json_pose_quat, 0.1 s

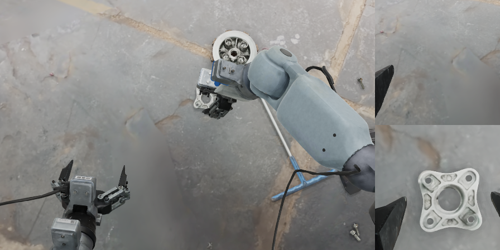R 470 -32 26, 10 39 -91, 97 -24 0, 73. L 295 201 240, 79 -14 -59, -17 -99 2, 101. Camera 135 36 1333, 20 -1 -98, -6 -100 0
{"right": {"position": [0.470, -0.032, 0.026], "rotation": [0.127, -0.771, -0.602, -0.164], "gripper": 0.073}, "left": {"position": [0.295, 0.201, 0.240], "rotation": [0.046, 0.890, -0.070, 0.449], "gripper": 0.101}}

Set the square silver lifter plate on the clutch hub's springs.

{"right": {"position": [0.470, -0.034, 0.016], "rotation": [0.126, -0.772, -0.601, -0.163]}}
